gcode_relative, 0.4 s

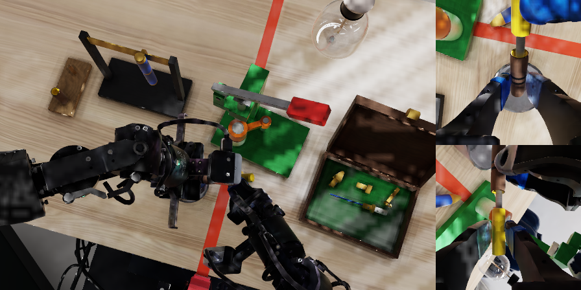R 240 -22 104, 61 57 -55, 20 56 80, 13. L 236 35 74, 8 -36 -93, -98 -20 -1, 15. Camera 135 -21 818, 21 6 -98, 27 -96 0

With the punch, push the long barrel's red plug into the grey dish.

T1 G91 G1 X-2.0 Y7.5 Z-5.0 A0.0 B0.0 C0.0 S0.0
T2 G91 G1 X0.0 Y0.0 Z0.0 A0.0 B0.0 C0.0 S0.0
